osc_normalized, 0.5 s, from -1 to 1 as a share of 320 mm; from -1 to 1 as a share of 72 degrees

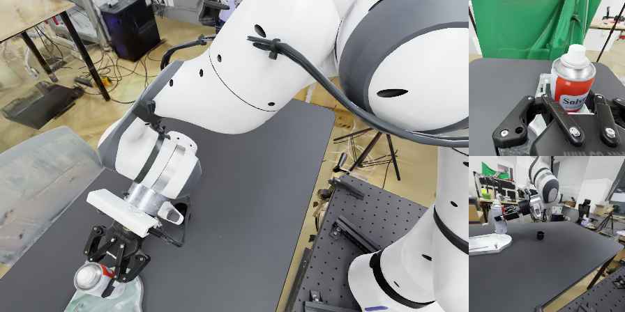R 538 333 167, 0 93 -37, 100 2 6, 53. Camera 247 281 722, 30 -53 -79, -87 -50 0

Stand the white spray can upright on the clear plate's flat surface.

[0.007, 0.020, -0.039, 0.001, 0.001, -0.002, 0.70]
